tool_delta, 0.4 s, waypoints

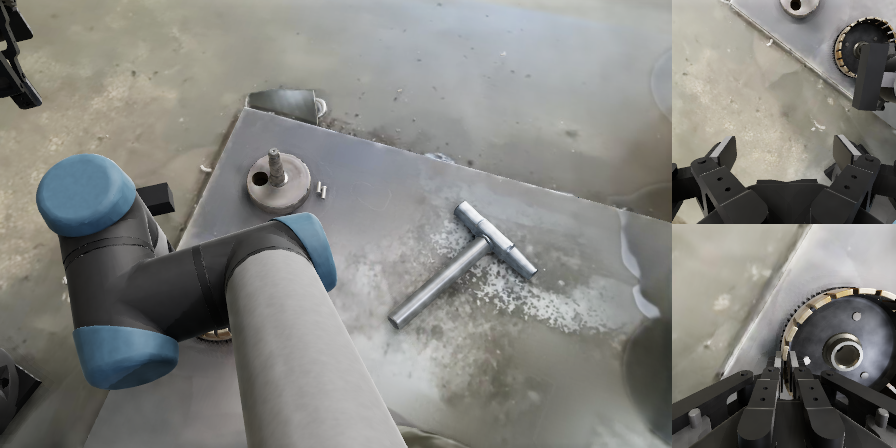R -212 730 237, 1 100 -1, 97 -1 24, 5. L -317 475 403, 1 100 0, 31 -1 -95, 85. Camera 784, 0 90 43, 100 0 0

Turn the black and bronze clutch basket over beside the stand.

R507514447541501500496 L500500500
